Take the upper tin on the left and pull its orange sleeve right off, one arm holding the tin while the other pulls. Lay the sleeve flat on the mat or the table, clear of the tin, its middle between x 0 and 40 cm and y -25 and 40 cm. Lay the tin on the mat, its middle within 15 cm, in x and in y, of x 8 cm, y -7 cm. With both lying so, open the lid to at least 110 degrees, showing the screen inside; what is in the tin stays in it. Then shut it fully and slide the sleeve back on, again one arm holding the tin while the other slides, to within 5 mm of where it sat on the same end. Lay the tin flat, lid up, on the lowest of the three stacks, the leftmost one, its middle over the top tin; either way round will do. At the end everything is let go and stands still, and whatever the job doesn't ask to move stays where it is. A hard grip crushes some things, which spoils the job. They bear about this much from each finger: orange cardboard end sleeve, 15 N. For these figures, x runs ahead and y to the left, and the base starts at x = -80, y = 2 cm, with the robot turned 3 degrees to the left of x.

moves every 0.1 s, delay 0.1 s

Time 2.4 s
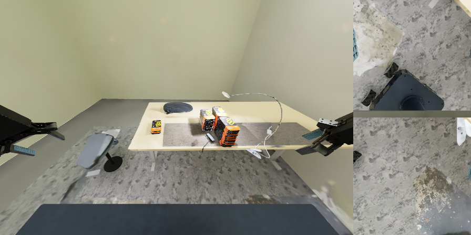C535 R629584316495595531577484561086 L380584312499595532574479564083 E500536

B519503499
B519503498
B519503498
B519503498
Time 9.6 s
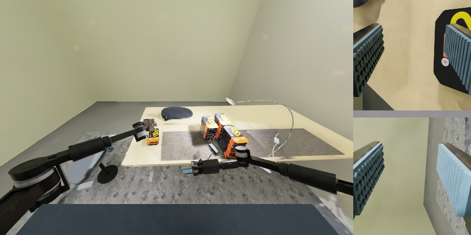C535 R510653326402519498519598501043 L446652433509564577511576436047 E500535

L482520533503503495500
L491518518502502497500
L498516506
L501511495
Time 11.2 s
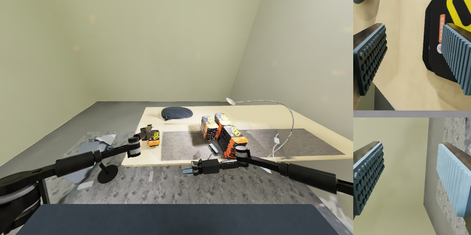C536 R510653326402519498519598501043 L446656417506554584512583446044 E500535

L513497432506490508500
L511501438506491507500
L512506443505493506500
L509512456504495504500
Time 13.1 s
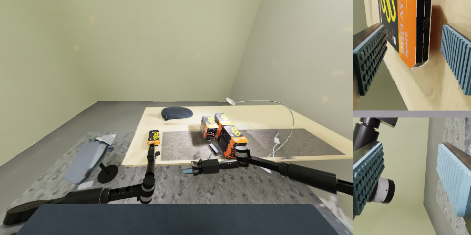C536 R510653326402519498519598501043 L452665380482540590507592461044 E500535

L500506512501500500495
L500504512501500500495
L499502510501500500495
L499500507502500501495
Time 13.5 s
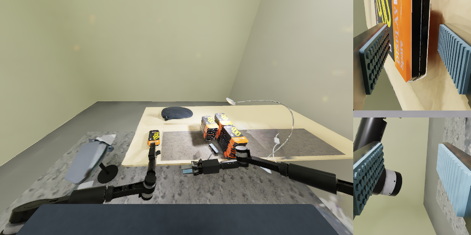C536 R510653326402519498519598501043 L452667385482539590507592462038 E500535

L500498504505500501495
L501498501506500501495
L500497499508500502495
L500495498510500502495
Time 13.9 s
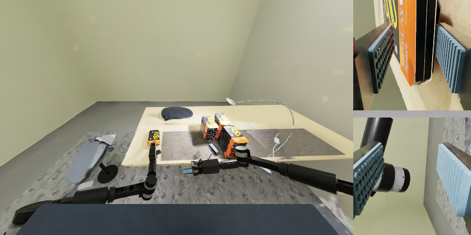C536 R510653326402519498519598501043 L452666387482531593506595469033 E500535

L501495498510500502495
L501494498511500502495
L500496498509500502495
L500497499507500502495
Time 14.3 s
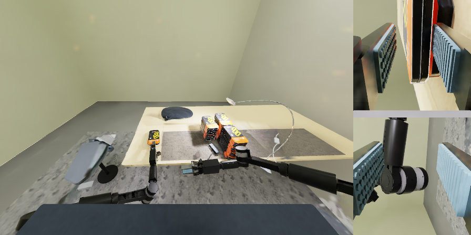C536 R510653326402519498519598501043 L452664386481516597504599485028 E500535

L501498499504500501495
L501499499501501501495
L501498499501501500495
L500498497502500500495
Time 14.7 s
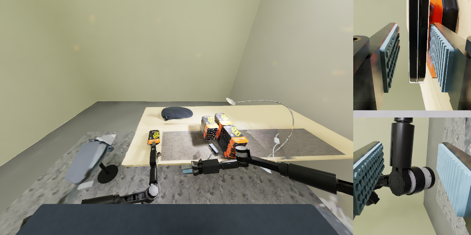C536 R510653326402519498519598501043 L453663386482510598502599490023 E500535

L501495492504501501495
L502493488506502501495
L503494479506506501495
L503495472505511501495
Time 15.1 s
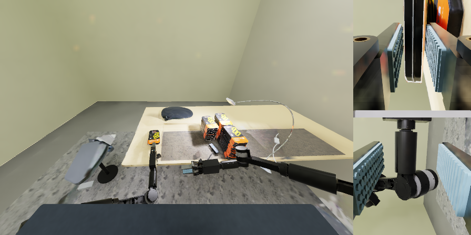C536 R510653326402519498519598501043 L454661382485503599501600497018 E500535

L502498466503517501495
L500500461501520501495
L500500458500521501508
L499502457500522502500
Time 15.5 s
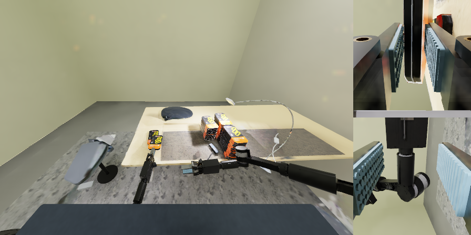C536 R510653326402519498519598501043 L456660366511499599501600501017 E500536

L499502457500522502500
L499502458500521502500
L499501458500522502500
L500501458500522501500
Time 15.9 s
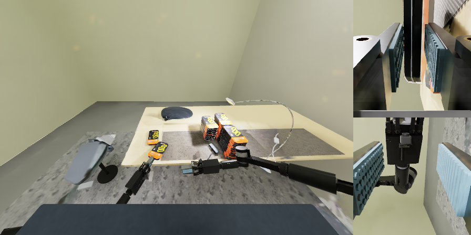C536 R510653326402519498519598501043 L458660348543499590502600500017 E500536

L501501457501522502500
L501500457501522502500
L501500458501522501500
L502500459501521501500
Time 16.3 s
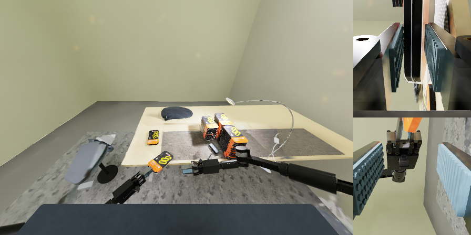C536 R510653326402519498519598501043 L460660329571500571501600499017 E500536

L501499467501517501500
L501499474502513501500
L500499486501507501500
L500500494500503500500
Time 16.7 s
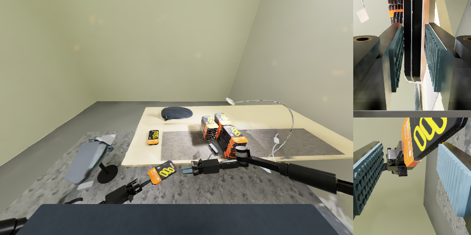C536 R510653326402519498519598501043 L461660316585499553501600500017 E500536

L500500498
hold
hold
hold
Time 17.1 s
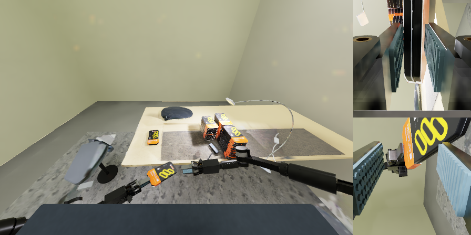C536 R510653326402519498519598501043 L460660315586500551500600500017 E500536

L500499499501501499500
hold
L500500500502502497500
L499501499503503495500
L498502499504503494500
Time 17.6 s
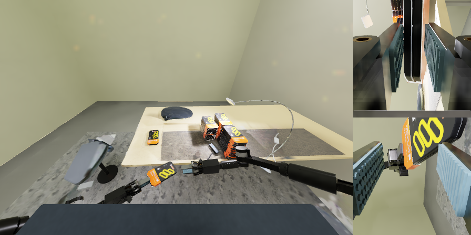C536 R510653326402519498519598501043 L460660315587496549504600502017 E500536

L498502498505504493500
L499502498504504493500
L499501498504503493500
L499501499503503495500
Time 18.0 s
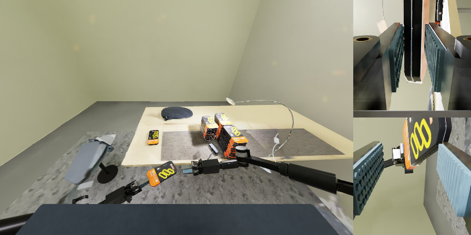C536 R510653326402519498519598501043 L459660315588484544514599508017 E500536

L501501499502502496500
hold
hold
hold
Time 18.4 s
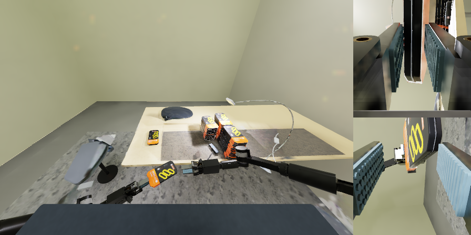C536 R510653326402519498519598501043 L460660314588479542519598510017 E500536

hold
hold
hold
hold
hold
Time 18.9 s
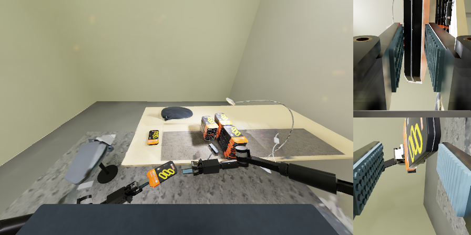C536 R510653326402519498519598501043 L459660314588478542519598510017 E500536

hold
R499501499499500501500
R498503499499500502500
R495508499500500506500
R493512499500500509500
R491513499499501510494
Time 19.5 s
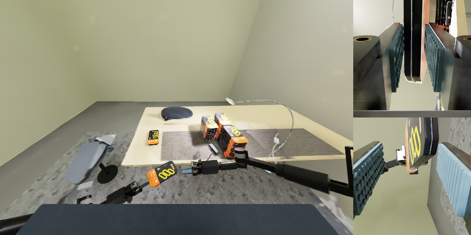C536 R509655326401513498513599502043 L459660314588478542519598511017 E500535

R487512498499500510494
R483509498499500507491
R480506499499500504500
R481502499499500501492
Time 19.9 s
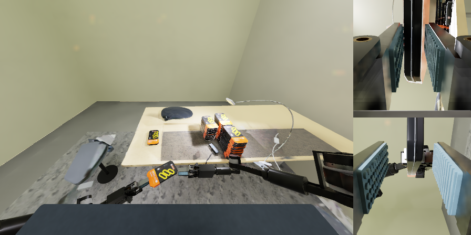C536 R503659326400501498501600501035 L459660314588478542519598511017 E500535

R483500499500500500494
R488500499500500500491
R492500499500500500495
R496500500500500500486
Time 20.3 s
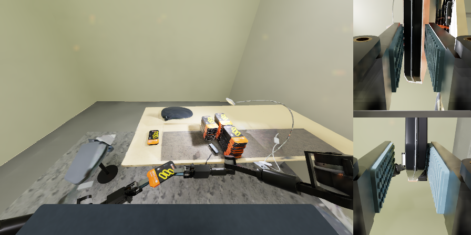C536 R496659325400500498500600500024 L459660314588478542519598511017 E500535

R499500500500500500487
R500500500500500500489
R499499500500500500491 L499500500499500501500
R500499500500500500494 L499500499498500504500
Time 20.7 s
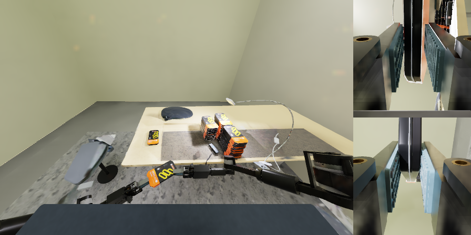C536 R496660325400500498500600501014 L459660314588478542519598510017 E500535

R500500500500500500495 L498500499498500506500
L494500497496500509500
L492500496495500511500
L487500494496500510500
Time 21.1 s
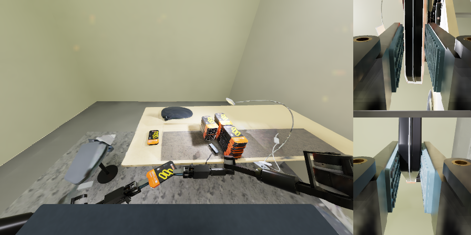C536 R496660325400500498500600500014 L459660313590489543509599505017 E500535

L484500492497500508500
L480500490498500504500
L478500488
L479500491500498501500
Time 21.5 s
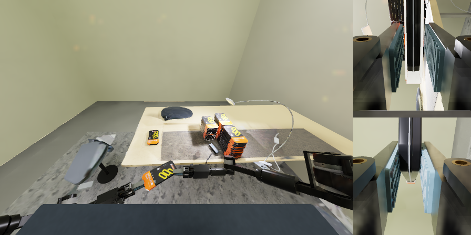C536 R496660325400500498500600500014 L452660309590499543501600501017 E500536

L479500495499496501500
R501500501500502500490 L481499506498489502500
R502500502500504500490 L484498516497482503500
R506502506500511500490 L485498526496477502500
